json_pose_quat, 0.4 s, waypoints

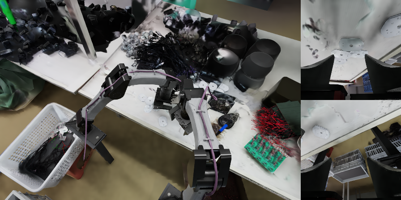R 255 -103 152, 12 -5 -99, -35 -94 0, 86. L 351 90 38, -3 6 -100, -91 -41 0, 74. Camera -92 -187 908, 43 31 -85, 59 -81 0
{"right": {"position": [0.255, -0.103, 0.152], "rotation": [0.013, 0.982, -0.177, 0.065], "gripper": 0.086}, "left": {"position": [0.351, 0.090, 0.038], "rotation": [0.018, -0.838, 0.545, 0.028], "gripper": 0.074}}

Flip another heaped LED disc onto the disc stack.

{"right": {"gripper": 0.087}, "left": {"position": [0.348, 0.084, 0.024], "rotation": [0.010, -0.836, 0.549, 0.020]}}
